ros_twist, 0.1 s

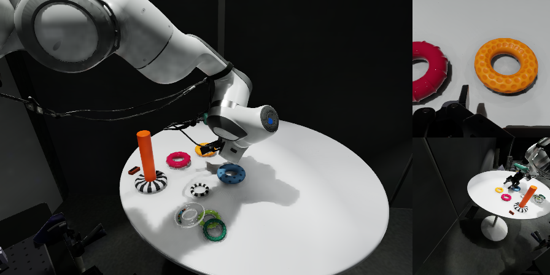R 725 48 50, 15 75 -64, 98 -20 0, 88. Camera 192 -493 508, 60 65 -47, 73 -68 -1

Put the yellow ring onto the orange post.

twist: {linear: {x: 0.005, y: 0.021, z: -0.018}, angular: {x: 0.00, y: 0.00, z: 0.00}}
gripper: {position: 0.088}
